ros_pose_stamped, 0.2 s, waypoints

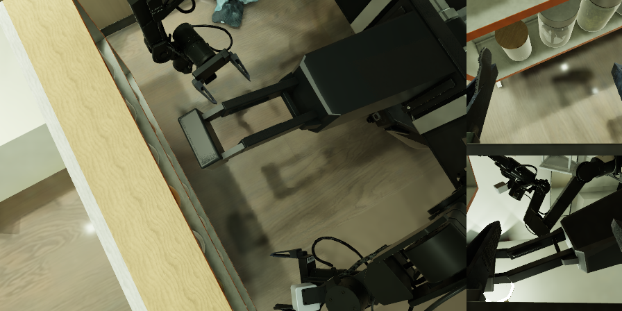R 253 -153 351, -21 98 0, -98 -21 0, 100. L 363 300 361, 73 -30 -61, -38 -92 0, 101. Camera 382 118 1055, -8 -16 -98, -89 46 0
right_pose: {position: {x: 0.2531, y: -0.1526, z: 0.3512}, orientation: {x: -0.552, y: 0.443, z: 0.549, w: 0.444}}
right_gripper: {position: 0.0997}
left_pose: {position: {x: 0.3632, y: 0.2997, z: 0.3612}, orientation: {x: 0.879, y: -0.174, z: 0.435, w: 0.085}}
left_gripper: {position: 0.1006}

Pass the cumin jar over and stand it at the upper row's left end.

right_pose: {position: {x: 0.2531, y: -0.1525, z: 0.3511}, orientation: {x: -0.553, y: 0.443, z: 0.548, w: 0.444}}
right_gripper: {position: 0.1010}
left_pose: {position: {x: 0.3642, y: 0.2968, z: 0.3663}, orientation: {x: 0.875, y: -0.177, z: 0.442, w: 0.089}}
left_gripper: {position: 0.1010}
